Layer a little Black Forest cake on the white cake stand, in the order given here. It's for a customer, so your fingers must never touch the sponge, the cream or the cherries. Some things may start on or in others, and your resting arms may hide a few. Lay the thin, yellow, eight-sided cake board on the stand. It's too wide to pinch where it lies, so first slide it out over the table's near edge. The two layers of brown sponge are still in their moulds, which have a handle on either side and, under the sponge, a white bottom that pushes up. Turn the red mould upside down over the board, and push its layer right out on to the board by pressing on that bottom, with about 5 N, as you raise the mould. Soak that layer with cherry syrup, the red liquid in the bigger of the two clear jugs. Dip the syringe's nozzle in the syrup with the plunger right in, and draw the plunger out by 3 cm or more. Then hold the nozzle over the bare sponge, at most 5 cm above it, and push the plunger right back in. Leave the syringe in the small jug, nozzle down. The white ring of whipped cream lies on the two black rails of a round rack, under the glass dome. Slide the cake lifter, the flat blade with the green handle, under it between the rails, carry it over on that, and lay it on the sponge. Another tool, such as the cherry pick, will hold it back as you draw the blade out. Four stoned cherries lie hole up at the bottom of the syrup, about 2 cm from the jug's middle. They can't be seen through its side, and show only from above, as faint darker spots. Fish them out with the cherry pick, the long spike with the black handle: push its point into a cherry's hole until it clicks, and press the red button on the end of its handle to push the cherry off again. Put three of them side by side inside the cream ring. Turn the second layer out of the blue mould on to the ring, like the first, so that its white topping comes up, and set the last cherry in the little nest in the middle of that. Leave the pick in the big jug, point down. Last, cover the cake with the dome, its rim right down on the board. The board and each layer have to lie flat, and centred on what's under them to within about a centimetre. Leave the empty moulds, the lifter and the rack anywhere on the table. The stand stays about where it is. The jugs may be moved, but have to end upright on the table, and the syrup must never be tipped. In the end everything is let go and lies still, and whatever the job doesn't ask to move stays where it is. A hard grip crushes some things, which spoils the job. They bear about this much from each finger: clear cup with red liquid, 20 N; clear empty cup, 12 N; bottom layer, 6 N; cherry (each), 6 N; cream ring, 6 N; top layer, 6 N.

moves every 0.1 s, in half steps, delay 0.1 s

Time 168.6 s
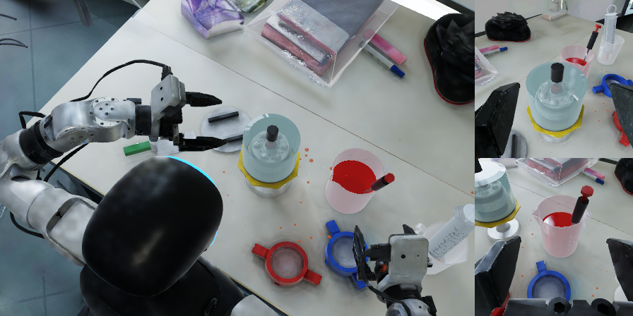C563 R559685313497533594600500503069e538671229 L497673354596524513513500401069e411674332

hold
hold
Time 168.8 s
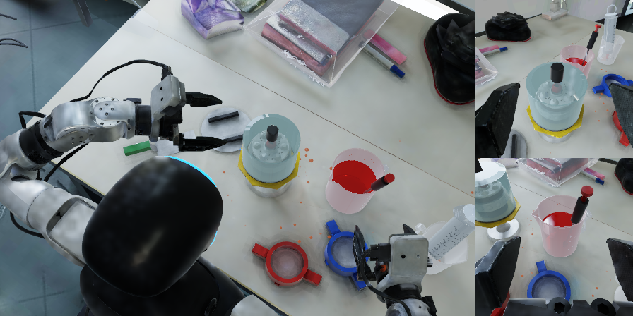C563 R559685313497533594600500503069e538671229 L497673354596524513513500401069e411674332

done
